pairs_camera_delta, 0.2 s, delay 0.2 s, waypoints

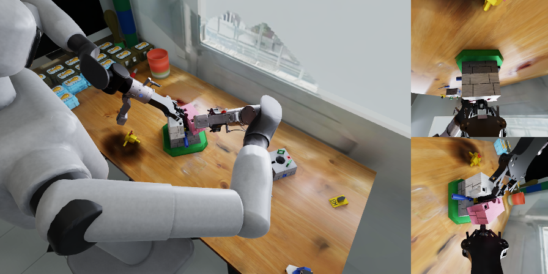R 4 -62 853, -60 2 80, -12 -99 -6, 0. L -98 -92 816, 68 32 65, -22 -77 61, 20. Camera 735, 0 -62 -78

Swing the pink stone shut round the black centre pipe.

R: position x=-3 y=+3 z=-2 rotation rx=+0.1 ry=-0.1 rz=-0.1 | L: position x=+0 y=+0 z=+0 rotation rx=-0.1 ry=-0.1 rz=-0.1 grip=-20
